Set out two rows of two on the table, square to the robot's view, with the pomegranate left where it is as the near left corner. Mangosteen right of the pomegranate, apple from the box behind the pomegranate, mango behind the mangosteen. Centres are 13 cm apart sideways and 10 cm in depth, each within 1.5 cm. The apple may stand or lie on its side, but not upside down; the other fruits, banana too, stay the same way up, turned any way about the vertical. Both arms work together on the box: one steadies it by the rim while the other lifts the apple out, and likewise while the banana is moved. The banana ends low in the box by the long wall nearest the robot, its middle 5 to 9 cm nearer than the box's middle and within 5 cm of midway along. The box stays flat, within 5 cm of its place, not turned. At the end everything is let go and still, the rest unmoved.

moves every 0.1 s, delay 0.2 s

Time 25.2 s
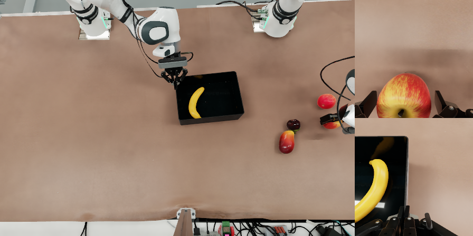C572 R490733364506580440400500490006e396607425 L675749322500600500400500492089e645605408

L498451509
L497437510
L484440509
L472450508
L464465507
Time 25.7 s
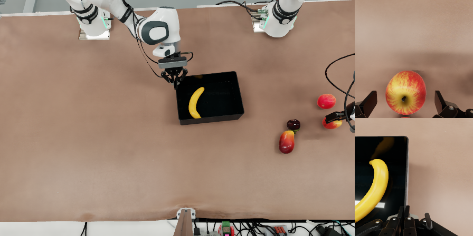C572 R490733364506580440400500490006e396607425 L674735321499600498400499492089e644600413

L456484506503499499494
L454496504503499498494
L454503503503499498495
L467503504503498497500
L468503502502498497500
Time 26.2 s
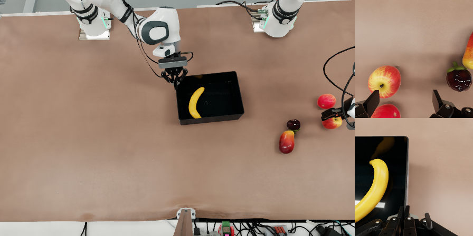C572 R490733364506580440401500490006e396607425 L658727320497600499400497494083e639595419

L468503500501498496500
L465504498501498496500
L470503498501499496500
L474504497500499496493
L480504497500498496493
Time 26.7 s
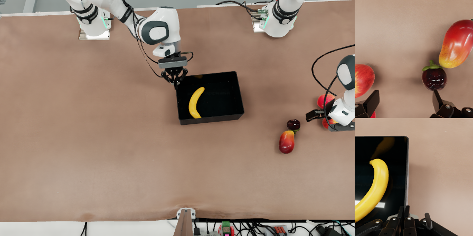C572 R490733365506580440401500490006e396607425 L643729320496600500400496493084e636595418

L484505497500498496494
L487505497500498496500
L490505496500499496500
L492505496500499496500
L493505496500498496500
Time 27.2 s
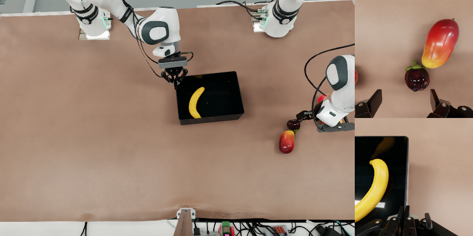C572 R490733365506580440401500490006e396607425 L635729319496600500400496493077e633596418

L494504496500498496500
L493504496500498496500
L494504495500498496500
L497503495500499496500
L500503495500499496500
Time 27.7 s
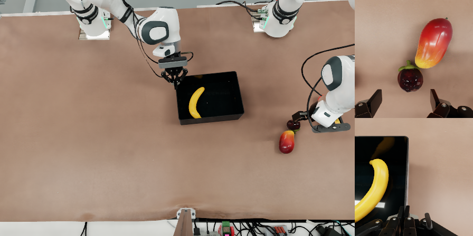C572 R490733365506580440401500490006e396607425 L631730319497600500400497493077e632596417

L502502495500499496500
L503502495500498496500
L503502495500498496500
L502502495500498497500
L501502496
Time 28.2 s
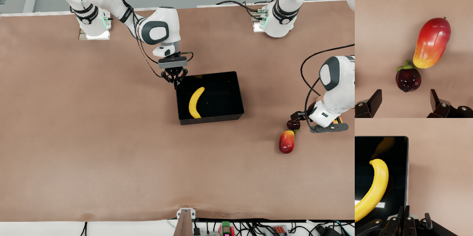C572 R490733365506580440401500490006e396607425 L631730319498600500400498493077e632596417

L502501496
L502500498
L502500499
hold
hold
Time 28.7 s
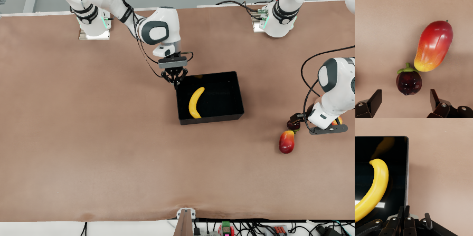C572 R490733365506580440401500490006e396607425 L631731318500600500400500492077e631597416

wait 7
L499514502
L498529502
L498532501
L498542502
L498546503
L499541503
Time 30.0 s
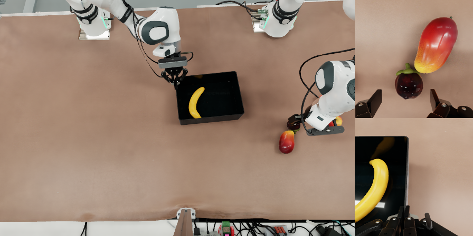C572 R490733365506580440401500490006e396607425 L631738318500600501400500492077e631600412

L499531502
L499519501
L499509500
L499503499
L499501498
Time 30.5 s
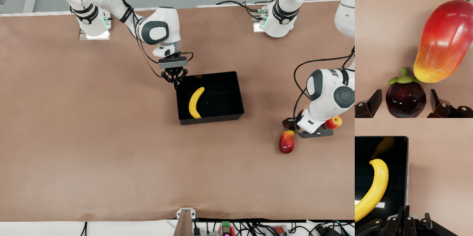C572 R490733365506580440400500490006e396607425 L631750320500600502400500492077e631605407

L499501498
L500501499
L500502499
L500502499
L500502499
L500502501500500501460
L500501501500500501460
L500501501500500501460
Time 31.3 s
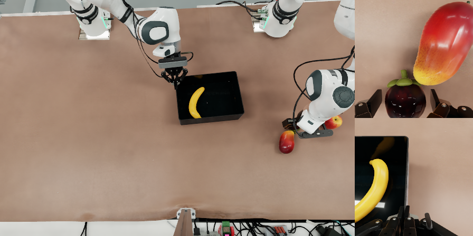C572 R490733365506580440400500490006e396607425 L631750319500600500400500492076e631605406

L500500501500500501460
L499501501500500501460
L499501501500500501460
L499501501500500501460
L500501501
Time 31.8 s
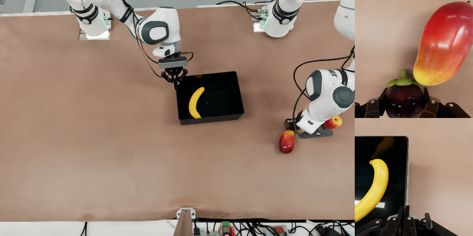C572 R490733365506580440400500490006e396607425 L631750319500600500400500492056e631605406

L499501501
L499501501
L499501501
L501491506
L502482511
L506481521
